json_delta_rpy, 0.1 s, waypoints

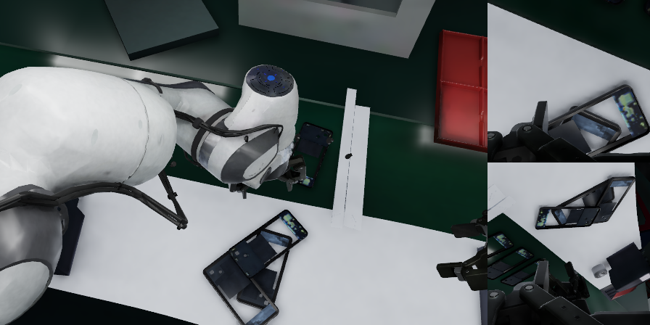R 337 -284 273, -2 67 -74, -86 36 35, 88. L 453 12 93, -6 -3 -100, 39 -92 1, 88. Camera 75 -27 947, 45 10 -89, 22 -97 0

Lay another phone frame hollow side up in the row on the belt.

{"right": {"position": {"x": 0.2, "y": -0.4, "z": -0.2}, "rotation": {"roll": 0.0, "pitch": 0.3, "yaw": 0.2}, "grip": 1.00}, "left": {"position": {"x": -30.2, "y": -11.8, "z": 9.3}, "rotation": {"roll": 0.3, "pitch": -0.3, "yaw": -27.9}}}
